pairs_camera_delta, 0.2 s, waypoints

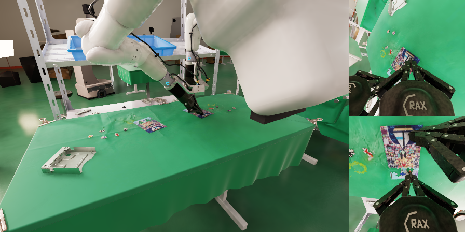R 81 -45 1015, -2 91 41, -76 25 -60, 0. L 142 -13 939, 63 52 57, -14 80 -58, 0. Camera 381, 0 -92 -40

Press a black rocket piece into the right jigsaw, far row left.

R: rotation rx=+0.0 ry=+0.1 rz=-0.1 | L: rotation rx=+0.0 ry=+0.0 rz=+0.0
